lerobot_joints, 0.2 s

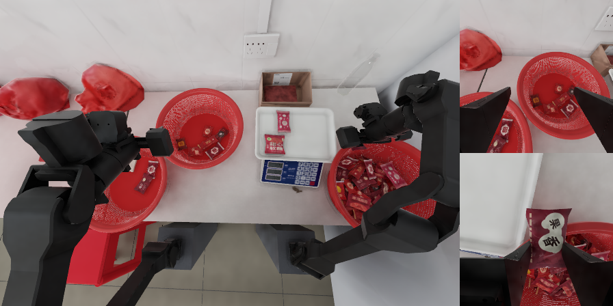R joints -25 121 117 -84 1 -33, 373 -406 148, 2 -2 -100, 14 -99 3, 36. L joints 0 69 75 -45 -1 -1, 350 232 297, 77 1 -64, 2 -100 1, 86. Camera 183 -12 660, 28 5 -96, 2 -100 -5
{"right_j1.pos": -25.1, "right_j2.pos": 121.2, "right_j3.pos": 116.7, "right_j4.pos": -83.9, "right_j5.pos": 0.6, "right_j6.pos": -33.1, "right_grip.pos": 42, "left_j1.pos": -0.4, "left_j2.pos": 69.3, "left_j3.pos": 74.7, "left_j4.pos": -45.0, "left_j5.pos": -0.7, "left_j6.pos": -1.5, "left_grip.pos": 100}

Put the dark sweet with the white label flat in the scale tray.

{"right_j1.pos": -15.2, "right_j2.pos": 118.7, "right_j3.pos": 111.0, "right_j4.pos": -81.7, "right_j5.pos": 0.1, "right_j6.pos": -19.6, "right_grip.pos": 34, "left_j1.pos": -0.4, "left_j2.pos": 69.3, "left_j3.pos": 74.7, "left_j4.pos": -45.0, "left_j5.pos": -0.7, "left_j6.pos": -1.5, "left_grip.pos": 100}
